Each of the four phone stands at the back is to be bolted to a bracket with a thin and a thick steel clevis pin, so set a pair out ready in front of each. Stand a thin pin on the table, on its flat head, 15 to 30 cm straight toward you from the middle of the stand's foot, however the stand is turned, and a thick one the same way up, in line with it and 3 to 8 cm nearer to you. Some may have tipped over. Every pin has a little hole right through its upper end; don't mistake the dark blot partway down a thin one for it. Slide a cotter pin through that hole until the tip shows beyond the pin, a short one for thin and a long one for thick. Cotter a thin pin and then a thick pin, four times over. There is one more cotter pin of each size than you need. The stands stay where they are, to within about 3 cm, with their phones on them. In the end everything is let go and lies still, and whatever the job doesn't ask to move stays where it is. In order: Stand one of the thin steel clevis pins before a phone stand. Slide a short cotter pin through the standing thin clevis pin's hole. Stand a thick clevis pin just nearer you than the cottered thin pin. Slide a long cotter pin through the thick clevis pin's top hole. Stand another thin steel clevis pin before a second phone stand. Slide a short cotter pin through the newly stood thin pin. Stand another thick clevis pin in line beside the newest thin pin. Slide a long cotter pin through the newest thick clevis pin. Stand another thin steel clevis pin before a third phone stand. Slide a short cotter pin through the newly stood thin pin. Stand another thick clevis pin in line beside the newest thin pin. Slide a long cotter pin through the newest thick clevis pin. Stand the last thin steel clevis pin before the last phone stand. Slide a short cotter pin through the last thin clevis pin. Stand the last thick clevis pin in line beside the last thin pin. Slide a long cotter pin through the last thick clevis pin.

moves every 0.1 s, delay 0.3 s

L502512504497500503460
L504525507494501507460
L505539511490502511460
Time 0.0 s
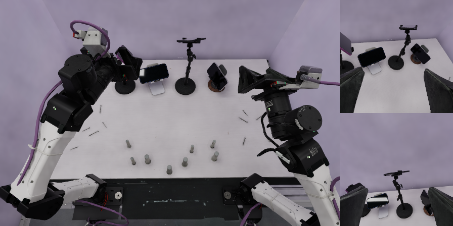C558 R562616360489472595593530520086 L468622376534506594591473469087

L506549513487502514487
L506546511488502514491
L505547508488503514500
L503546506488504514500
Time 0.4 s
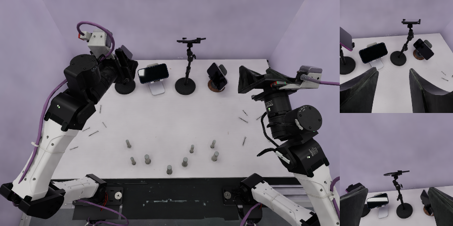C558 R562616360489472595593530520086 L469628378534513593592476470041

L502545505488505514500
L502548503487505515500
L500551502486505515500
L499548501487505514500
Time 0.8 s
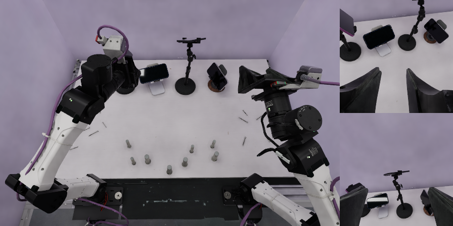C558 R562616360489472595593530520086 L471642381533529590594484471036

L498548499486506514500
L496548498486506514500
L495545497487505513500
L493547495486505513500
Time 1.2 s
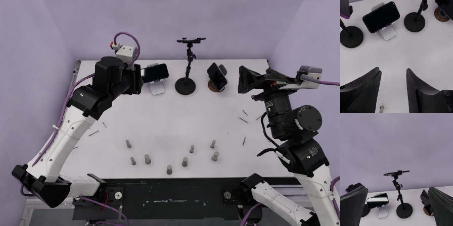C558 R562616360489472595593530520086 L472656382531545583595492469036

L492547493485506514500
L492542493486506512500
L491544491485506513500
L489546488484506513500
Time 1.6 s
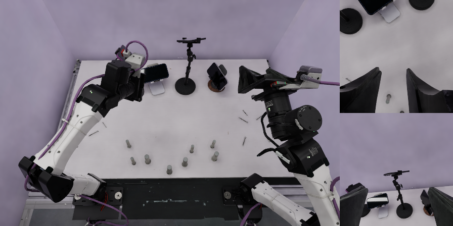C558 R562616360489472595593530520086 L471670381529560575594499465036

L490541488486506511500
L488542486484507512500
L487542484483507512500
L488536485485506510500
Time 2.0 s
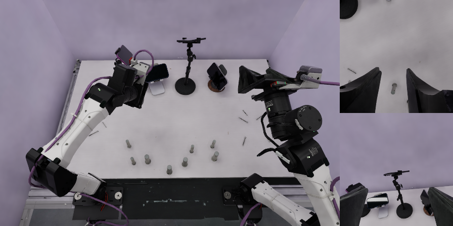C558 R562616360489472595593530520086 L470683378524573564592505460036

L486540481483507511500
L485540477481507511500
L486533480484507510500
L485535476482507510500
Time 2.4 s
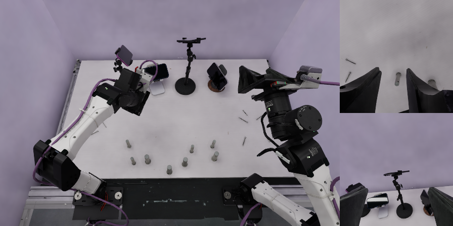C558 R562616360489472595593530520086 L467694375519583552589508454036

L483535473480508510500
L484529476483506508500
L483529474482506508500
L484525473482506508500
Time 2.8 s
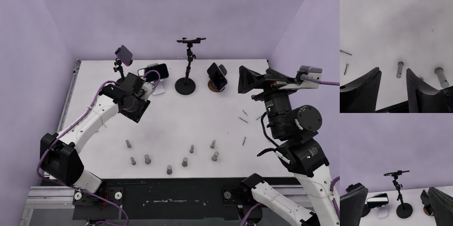C558 R562616360489472595593530520086 L464704370513592538585509448036

L485523473482506507500
L487518478485505506500
L487515479487504505500
L488511480488504504500
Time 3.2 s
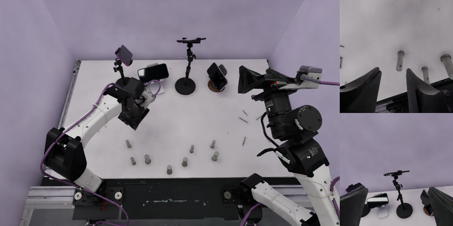C558 R562616360489472595593530520086 L461712364508597524581507442036

L489510481488504504500
L489510481488503504500
L490510482489503503500
L490509482489502503500
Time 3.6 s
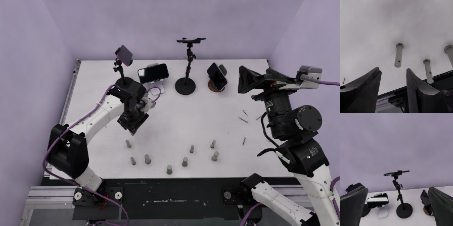C558 R562616360489472595593530520086 L459716360504599515579506439036

L490508483490502503500
L490508484490502503500
L491506485491502503500
L492504487492501502500
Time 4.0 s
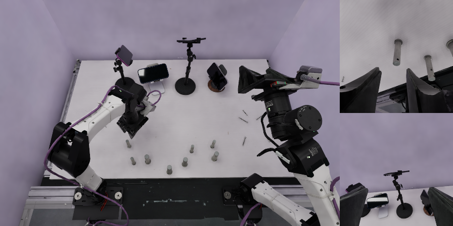C558 R562616360489472595593530520086 L458718358502600509577504437036

L493502489493501502500
L494502490494501501500
L494502490494500501500
L494502490494500501500
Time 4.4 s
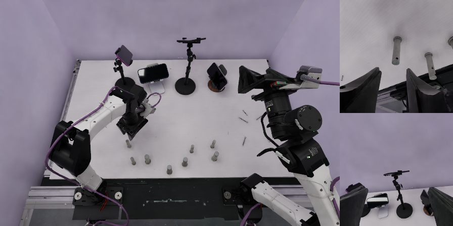C558 R562616360489472595593530520086 L457720356501600506577503436036

L495502491494500501500
L496501493496500501500
L498500496
L499499498
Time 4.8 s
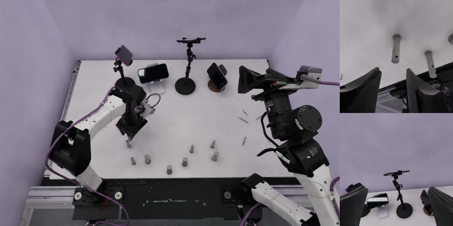C558 R562616360489472595593530520086 L456720355501600503577502436036

hold
hold
hold
hold
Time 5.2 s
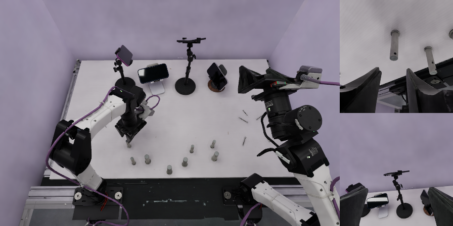C558 R562616360489472595593530520086 L455720353500600500576500436036

L501507501501506500500
L500514500501510500500
L501514501501510500500
L503514504502512499500
L506512508504512498500
L506514507504512498500
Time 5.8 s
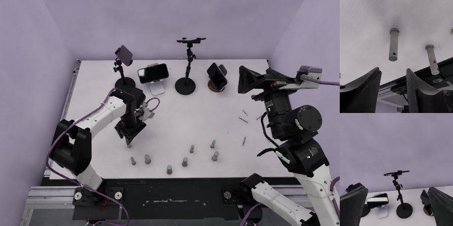C558 R562616360489472595593530520086 L454723352498600497574499433036

L506512506503511498500
L506511507503508498500
L507510507503507498500
L507511506503505499500
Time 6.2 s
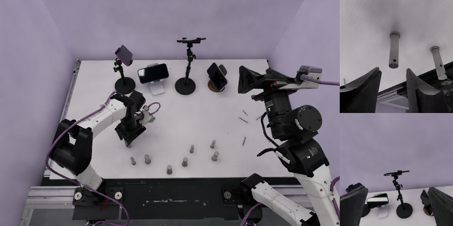C558 R562616360489472595593530520086 L453726351498600498568499427036

L507512505502504499500
L507509505502504499500
L506507505502503499500
L507504505502502499500
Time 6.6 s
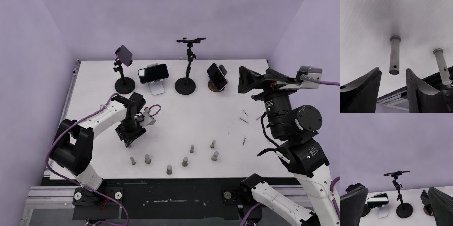C558 R562616360489472595593530520086 L453729352499600498564499423036

L506503505502502499500
L506503504
L506503504
L505502503
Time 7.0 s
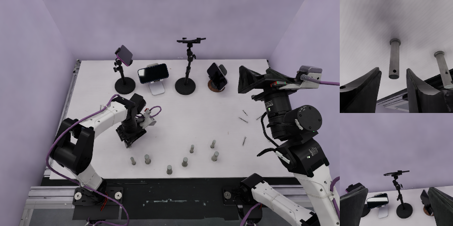C558 R562616360489472595593530520086 L453730352499600498563499423036

L503502503
L501500502
L501500501
hold
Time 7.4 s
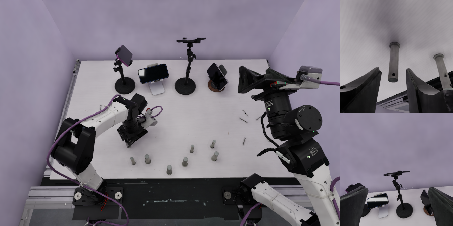C558 R562616360489472595593530520086 L454731353500600499562500422036

hold
L500499500500500500464
L500499500500500500464
L500499500500500500477
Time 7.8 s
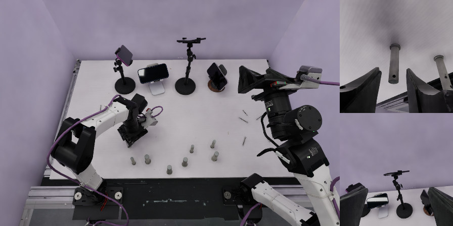C558 R562616360489472595593530520086 L454731353500600500562500422036

L500499500500500500488
L500499500500500500488
L500499501500500500488
L504493504501498500490
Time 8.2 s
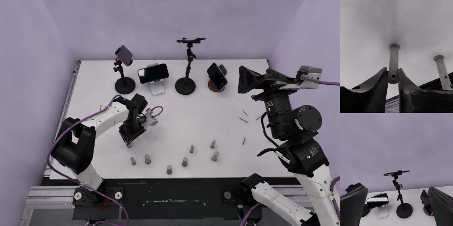C558 R562616360489472595593530520086 L454731353500600500562500421013

L509486507501497500490
L521485516501492500490
L531485523501487500490
L525491517500487500490
L525494515499483501490
L526494515498481501490
L527493518499481500490
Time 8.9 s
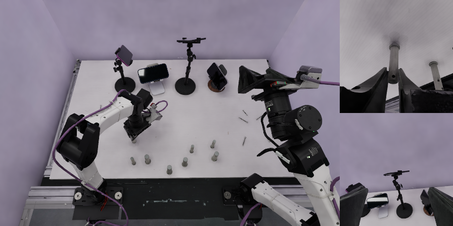C558 R562616360489472595593530520086 L461728359501600502565501424013

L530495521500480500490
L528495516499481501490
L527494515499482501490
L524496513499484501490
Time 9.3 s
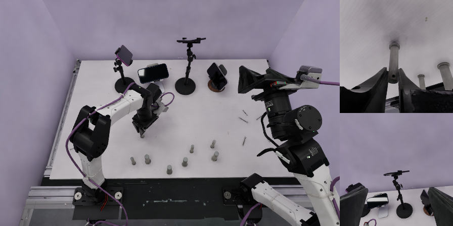C558 R562616360489472595593530520086 L470728365501600501574500433013

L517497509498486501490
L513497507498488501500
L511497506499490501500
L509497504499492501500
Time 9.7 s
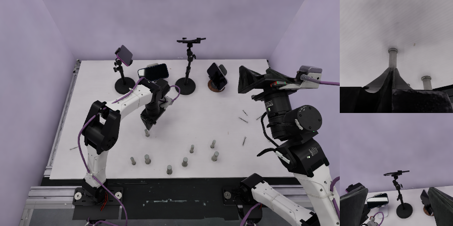C558 R562616360489472595593530520086 L479729371501600502583500444000

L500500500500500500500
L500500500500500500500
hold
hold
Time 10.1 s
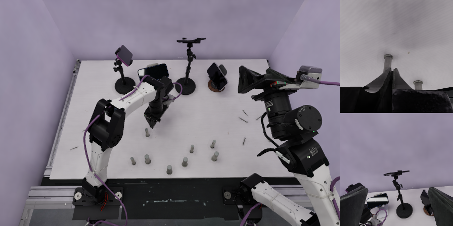C558 R562616360489472595593530520086 L482729373501600501586500450000

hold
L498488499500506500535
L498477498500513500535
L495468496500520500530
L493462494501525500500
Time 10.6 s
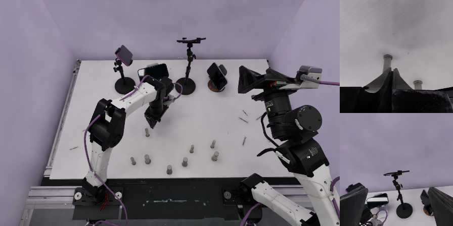C558 R562616360489472595593530520086 L482729373500600501586500449003

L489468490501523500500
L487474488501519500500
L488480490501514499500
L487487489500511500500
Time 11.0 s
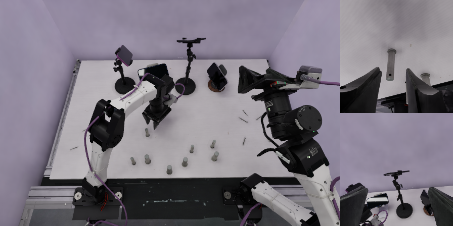C558 R562616360489472595593530520086 L481725372500600500577500436035

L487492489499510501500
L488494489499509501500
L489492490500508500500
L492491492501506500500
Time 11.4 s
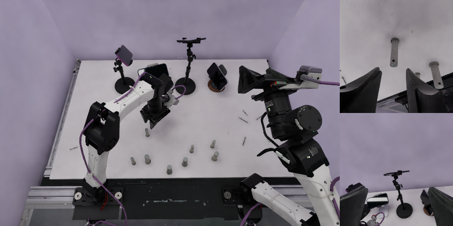C558 R562616360489472595593530520086 L479721370500600501567500426035

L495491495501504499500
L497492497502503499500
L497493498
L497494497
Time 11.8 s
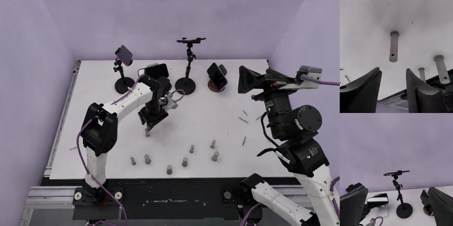C558 R562616360489472595593530520086 L476721368499600499562500421035

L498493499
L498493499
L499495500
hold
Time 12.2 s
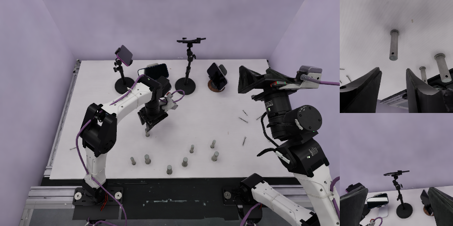C558 R562616360489472595593530520086 L476720367499600499561500420035

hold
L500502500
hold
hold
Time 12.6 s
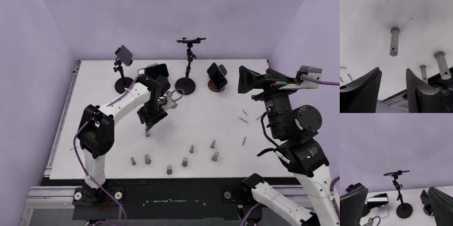C558 R562616360489472595593530520086 L476718367501600501560501420035

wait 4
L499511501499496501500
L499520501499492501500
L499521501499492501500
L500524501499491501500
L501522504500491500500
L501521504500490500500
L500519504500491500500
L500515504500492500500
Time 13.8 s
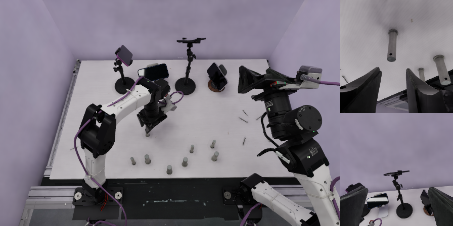C558 R562616360489472595593530520086 L475723366499600499563500423035

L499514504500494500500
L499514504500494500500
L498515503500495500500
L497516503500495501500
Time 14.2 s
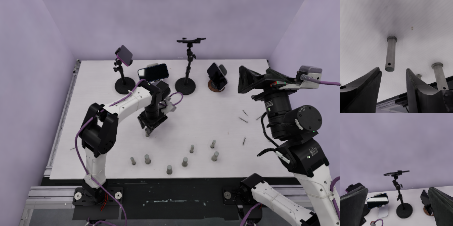C558 R562616360489472595593530520086 L476726366500600500567500426035

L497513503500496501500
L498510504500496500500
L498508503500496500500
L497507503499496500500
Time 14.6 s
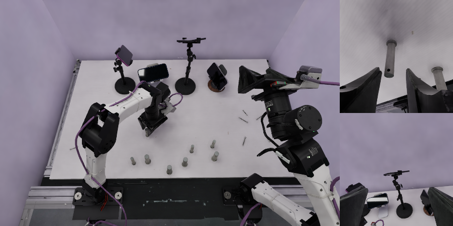C558 R562616360489472595593530520086 L476729366500600500568500427035

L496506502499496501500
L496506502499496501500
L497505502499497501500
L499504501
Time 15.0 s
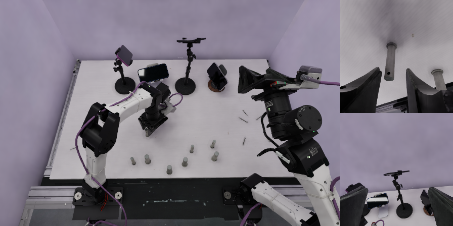C558 R562616360489472595593530520086 L476730367500600500569500427035

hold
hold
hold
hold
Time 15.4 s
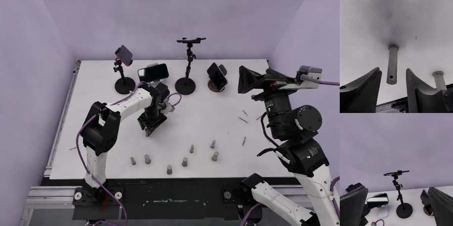C558 R562616360489472595593530520086 L475731367499600499571500429035

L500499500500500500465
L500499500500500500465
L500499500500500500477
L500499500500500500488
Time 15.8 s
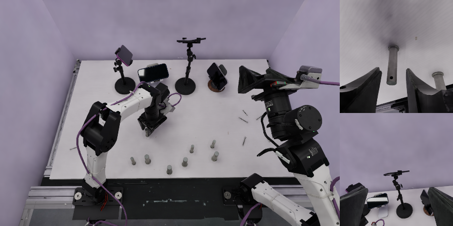C558 R562616360489472595593530520086 L475731367499600499571500429029

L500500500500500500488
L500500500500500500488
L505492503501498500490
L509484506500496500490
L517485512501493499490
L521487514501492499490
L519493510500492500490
